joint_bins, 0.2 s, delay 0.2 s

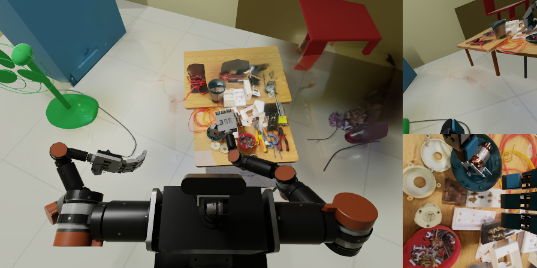R joints 149 -111 -21 28 -23 -50 -66, 579 -56 83, -1 -8 -100, -91 41 -2, 57, tips -100 -59 140, -112 -131 143, -84 -144 139, -58 -163 136. L joints -94 -51 -124 91 -102 -129 -28, 394 491 160, 94 3 -35, 3 -100 -1, 145, tips -104 35 147, -157 205 127, -127 222 126, -95 235 127. Camera -127 14 1303, 49 3 -87, 1 -100 -2

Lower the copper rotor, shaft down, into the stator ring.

126 125 115 115 132 134 139 76 128 128 128 128 128 128 128 128 128 128 128 128 128 128 128 128 128 128 128 254 128 128 128 128 128 128 128 128 128 128 128 128
